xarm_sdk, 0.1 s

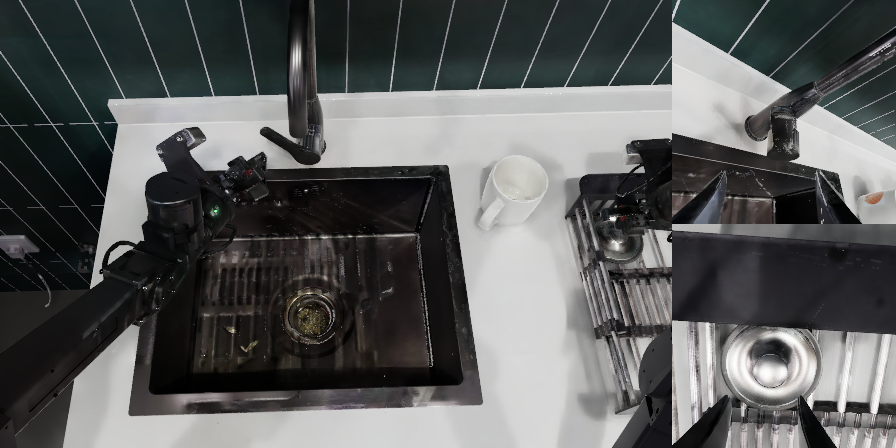R 442 -489 83, 23 2 -97, 4 -100 -1, 41. L 521 81 147, 86 -39 -34, -7 -73 68, 55. Camera 67 -28 829, 46 -2 -89, -4 -100 0
right.set_servo_cartesian([441.9, -489.0, 83.0, -179.5, -13.2, 2.4])
right.set_gripper_position(394)
left.set_servo_cartesian([521.4, 80.7, 147.1, 116.4, -40.6, 47.5])
left.set_gripper_position(534)

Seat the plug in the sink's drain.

right.set_servo_cartesian([444.8, -487.5, 74.3, -179.2, -12.5, 3.8])
right.set_gripper_position(402)
left.set_servo_cartesian([521.6, 81.0, 147.4, 116.4, -40.6, 47.5])
left.set_gripper_position(536)
